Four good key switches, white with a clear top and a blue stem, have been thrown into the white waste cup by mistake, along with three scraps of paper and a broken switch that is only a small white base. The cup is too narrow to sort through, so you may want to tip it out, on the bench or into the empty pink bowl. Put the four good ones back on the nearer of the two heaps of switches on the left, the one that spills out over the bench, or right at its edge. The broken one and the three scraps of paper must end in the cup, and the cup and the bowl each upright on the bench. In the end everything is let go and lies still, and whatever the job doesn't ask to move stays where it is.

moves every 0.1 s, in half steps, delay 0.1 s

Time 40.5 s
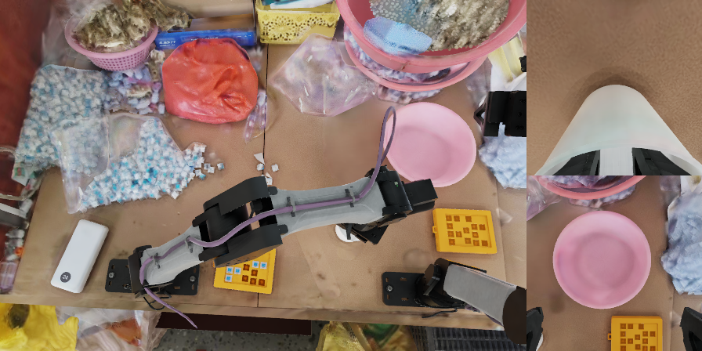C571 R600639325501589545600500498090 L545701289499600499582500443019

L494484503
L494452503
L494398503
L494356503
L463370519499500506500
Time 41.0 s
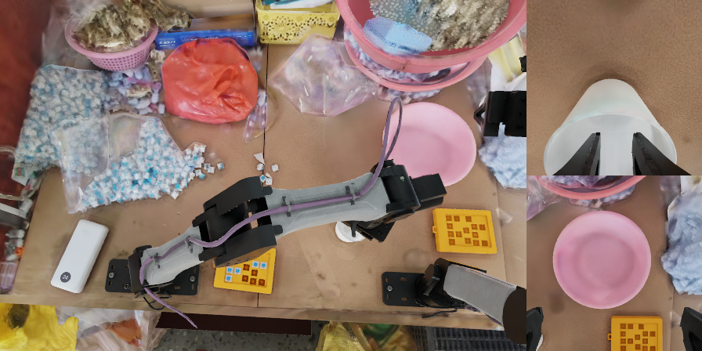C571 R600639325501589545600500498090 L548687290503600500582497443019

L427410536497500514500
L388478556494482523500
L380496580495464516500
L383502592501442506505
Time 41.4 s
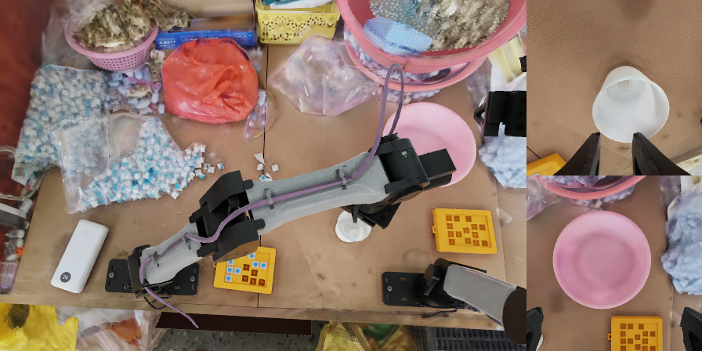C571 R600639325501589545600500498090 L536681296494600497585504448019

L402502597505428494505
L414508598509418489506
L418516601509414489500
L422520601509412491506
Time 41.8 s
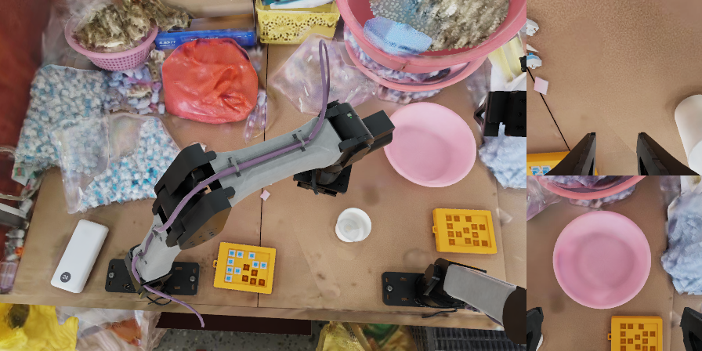C571 R600639325501589545600500498090 L518685310494600495598505483026

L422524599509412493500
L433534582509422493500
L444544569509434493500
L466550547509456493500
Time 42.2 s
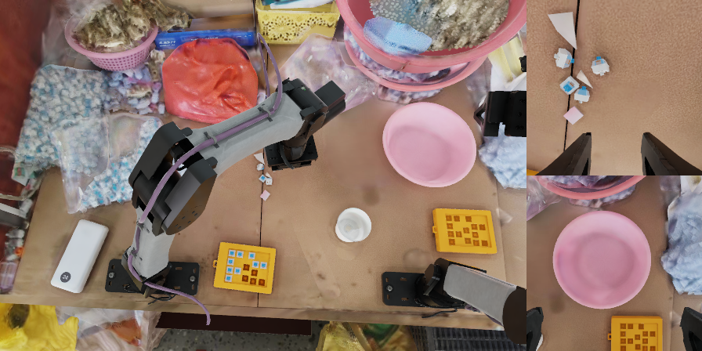C571 R600639325501589545600500498090 L505694323495600494597506524030

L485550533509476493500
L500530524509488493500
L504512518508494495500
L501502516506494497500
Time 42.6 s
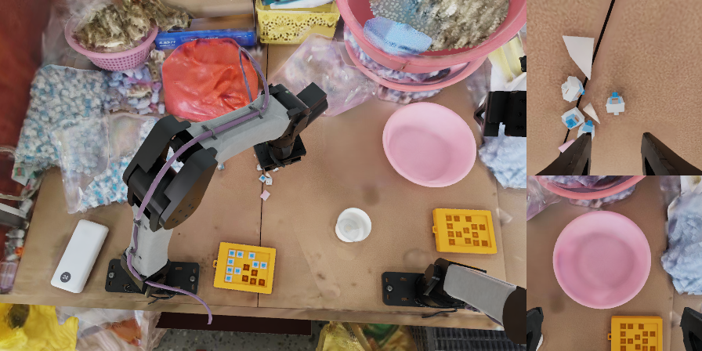C571 R600639325501589545600500498090 L503700325498600497595503532030

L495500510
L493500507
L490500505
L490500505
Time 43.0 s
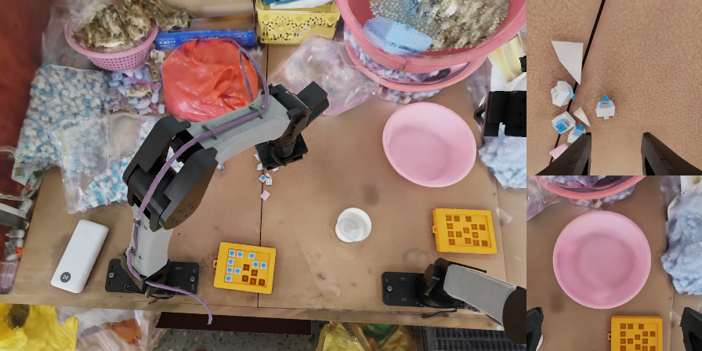C571 R600639325501589545600500498090 L504700326499600498594501533030

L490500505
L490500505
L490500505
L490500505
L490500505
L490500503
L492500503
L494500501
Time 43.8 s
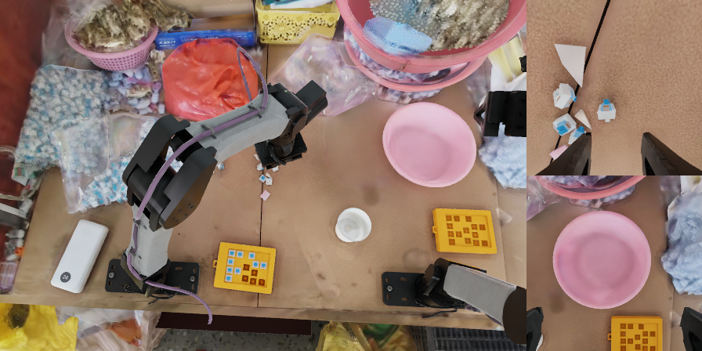C571 R600639325501589545600500498090 L503700327499600498594501534030

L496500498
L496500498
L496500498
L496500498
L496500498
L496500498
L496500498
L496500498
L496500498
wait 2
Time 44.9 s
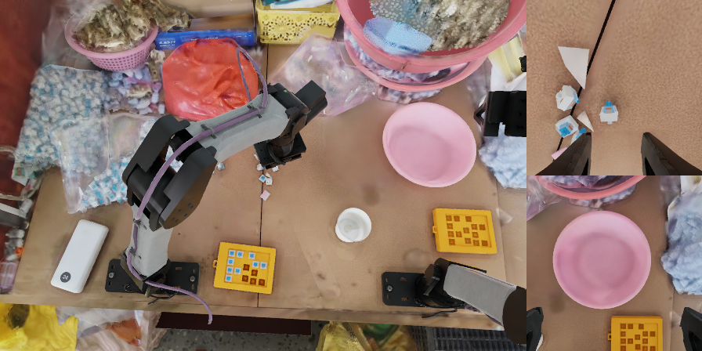C571 R600639325501589545600500498090 L503700327498600498594502535030

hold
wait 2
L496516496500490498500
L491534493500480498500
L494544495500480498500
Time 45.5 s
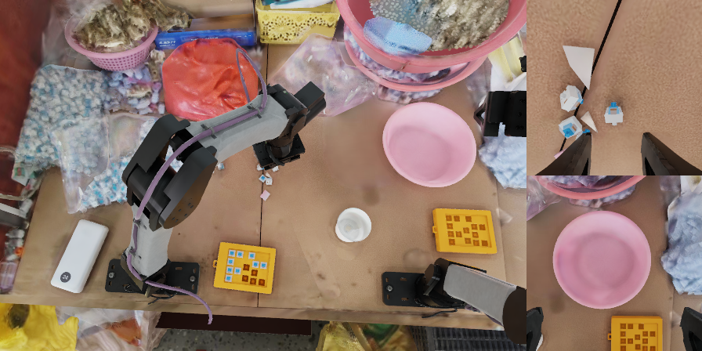C571 R600639325501589545600500498090 L501703325496600496593505537030

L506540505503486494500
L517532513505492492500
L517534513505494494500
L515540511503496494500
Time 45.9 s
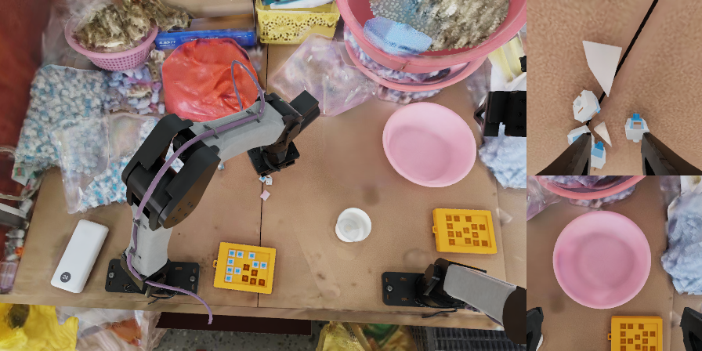C571 R600639325501589545600500498090 L499706324496600496591505542030

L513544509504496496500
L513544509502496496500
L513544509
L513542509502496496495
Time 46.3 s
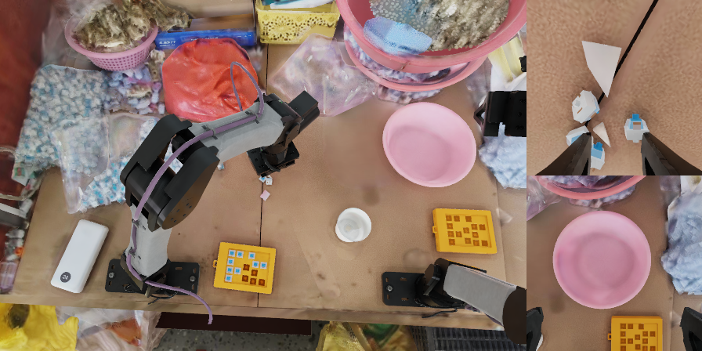C571 R600639325501589545600500498090 L499706324497600496591505542030

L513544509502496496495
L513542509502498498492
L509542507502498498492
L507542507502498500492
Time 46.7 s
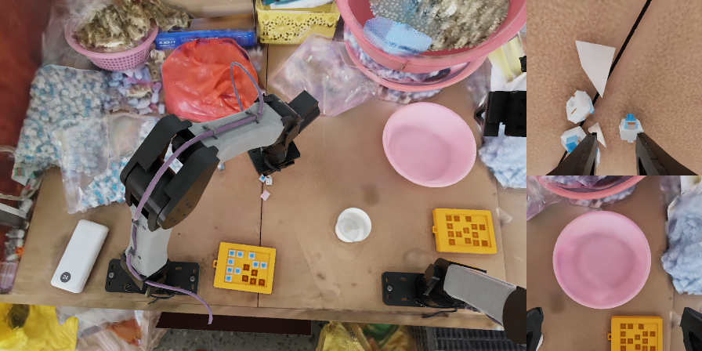C571 R600639325501589545600500498090 L501706325499600497591502542020

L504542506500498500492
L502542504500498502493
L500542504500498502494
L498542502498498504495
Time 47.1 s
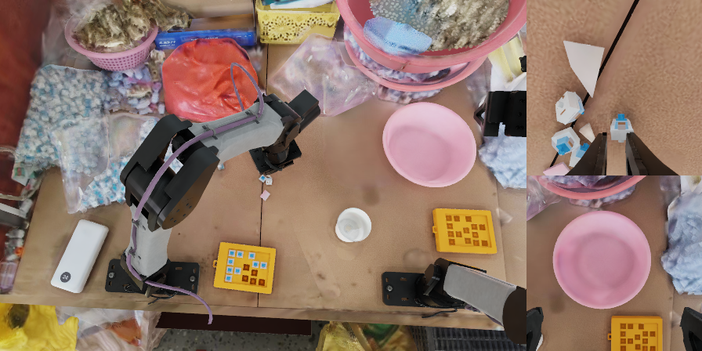C571 R600639325501589545600500498090 L502706325501600498591500542009

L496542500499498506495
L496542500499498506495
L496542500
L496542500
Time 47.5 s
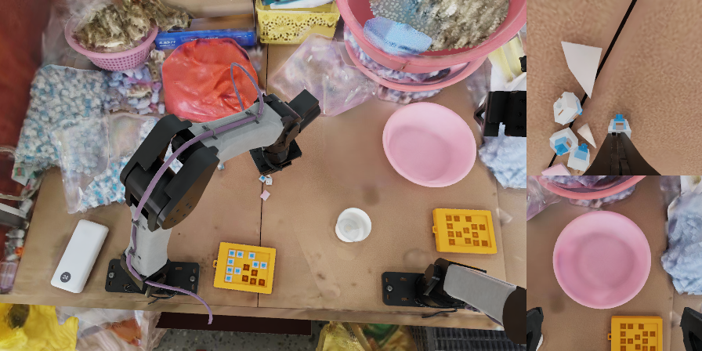C571 R600639325501589545600500498090 L502706325501600498591500542000

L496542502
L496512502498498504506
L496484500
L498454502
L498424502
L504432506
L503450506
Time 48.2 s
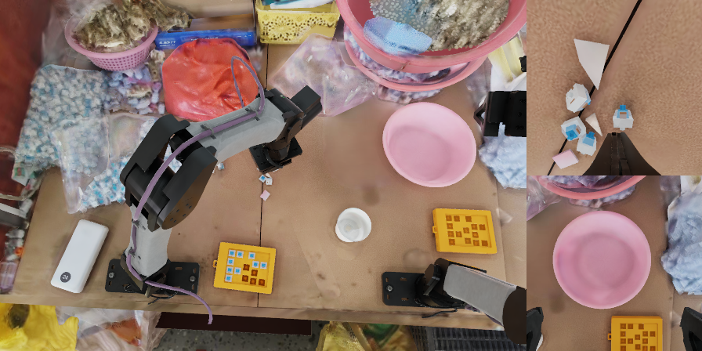C571 R600639325501589545600500498090 L501700326498600496591503542000

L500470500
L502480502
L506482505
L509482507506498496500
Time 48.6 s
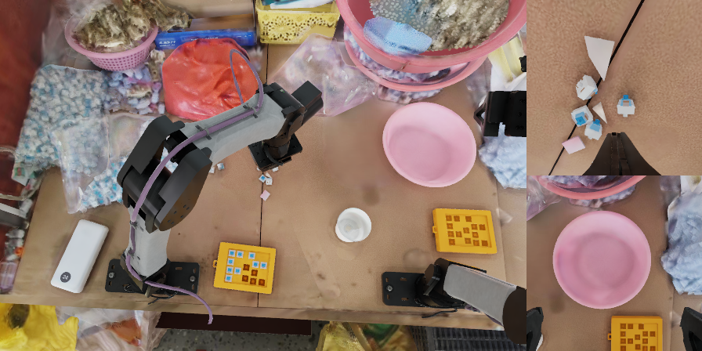C571 R600639325501589545600500498090 L500699325497600495591505542000

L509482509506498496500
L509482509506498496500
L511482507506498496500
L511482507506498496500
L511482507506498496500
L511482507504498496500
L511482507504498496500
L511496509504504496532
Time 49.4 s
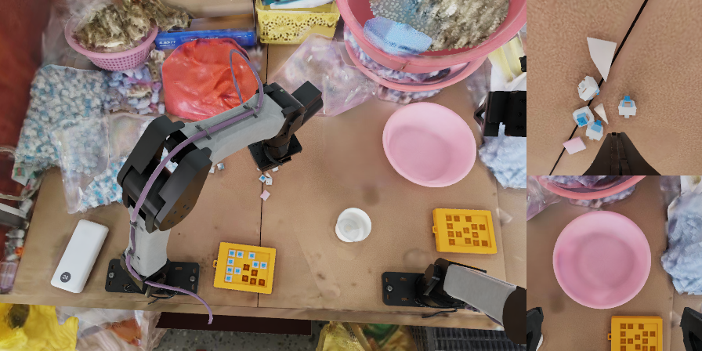C571 R600639325501589545600500498090 L500699325497600496590505543000

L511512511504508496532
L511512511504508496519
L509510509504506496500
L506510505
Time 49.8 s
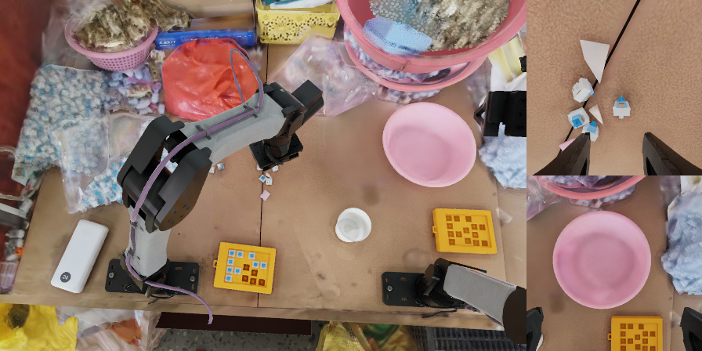C571 R600639325501589545600500498090 L501699326498600497591503542032

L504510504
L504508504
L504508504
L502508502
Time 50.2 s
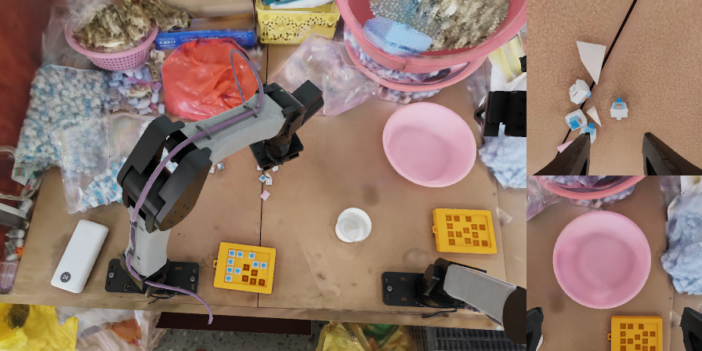C571 R600639325501589545600500498090 L501699326498600497591503541032

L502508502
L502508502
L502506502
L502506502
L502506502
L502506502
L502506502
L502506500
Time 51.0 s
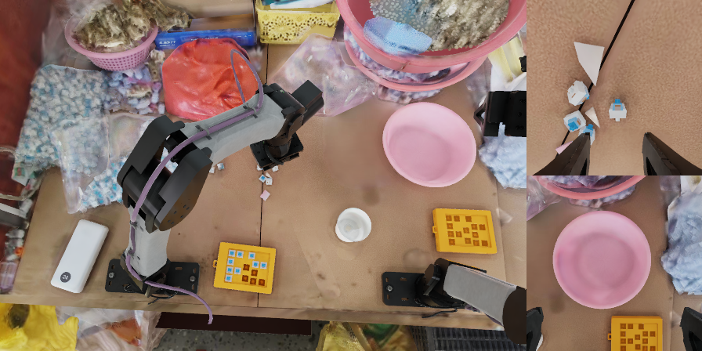C571 R600639325501589545600500498090 L502699326499600498591502541032

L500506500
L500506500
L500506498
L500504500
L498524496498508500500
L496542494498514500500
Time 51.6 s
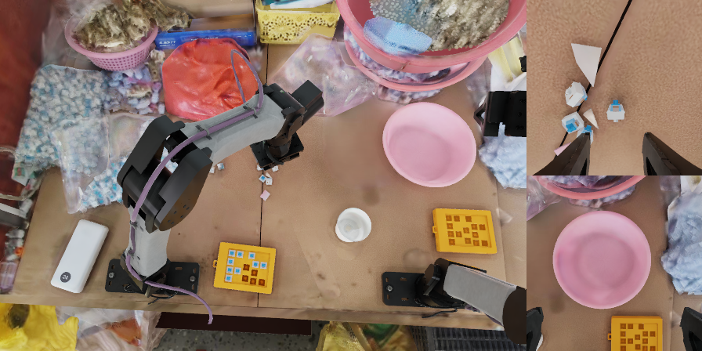C571 R600639325501589545600500498090 L502700326499600498592501540032

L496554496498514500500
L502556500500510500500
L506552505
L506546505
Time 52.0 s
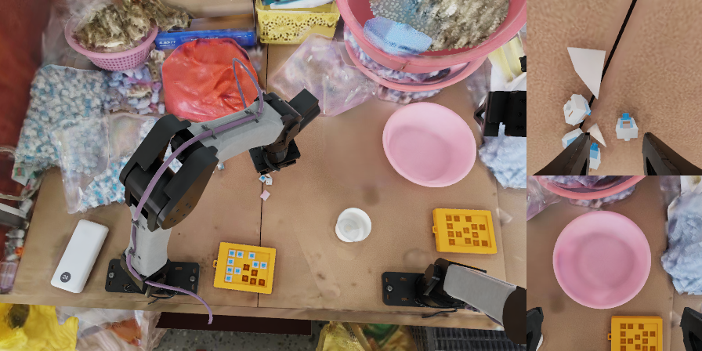C571 R600639325501589545600500498090 L500707325498600497594503535032

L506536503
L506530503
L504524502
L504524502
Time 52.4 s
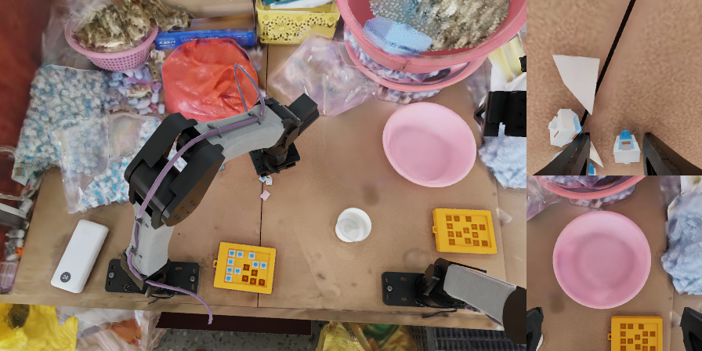C571 R600639325501589545600500498090 L501710325499600498594502534032

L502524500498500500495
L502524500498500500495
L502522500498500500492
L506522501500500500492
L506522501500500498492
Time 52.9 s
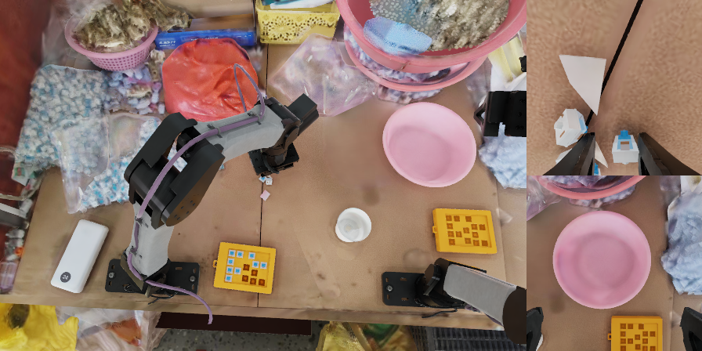C571 R600639325501589545600500498090 L499710325497600497594504534022

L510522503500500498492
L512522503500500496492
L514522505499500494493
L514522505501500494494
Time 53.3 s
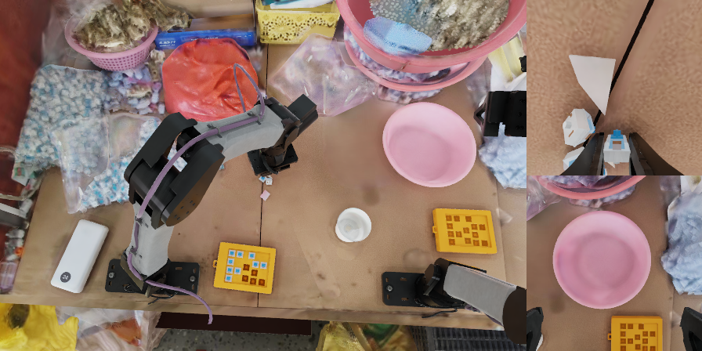C571 R600639325501589545600500498090 L499710325496600497594505534014

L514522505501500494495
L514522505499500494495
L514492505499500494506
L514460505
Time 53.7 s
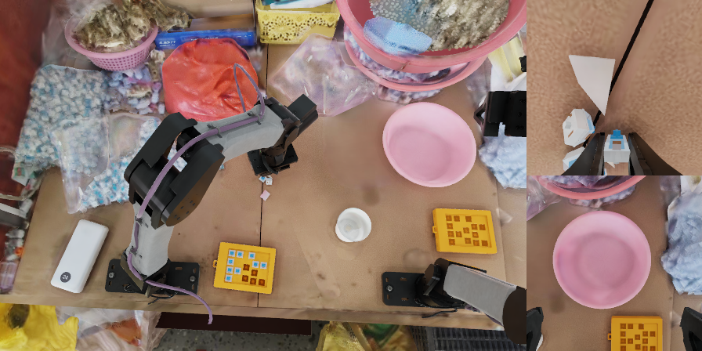C571 R600639325501589545600500498090 L499710325496600497594505534014

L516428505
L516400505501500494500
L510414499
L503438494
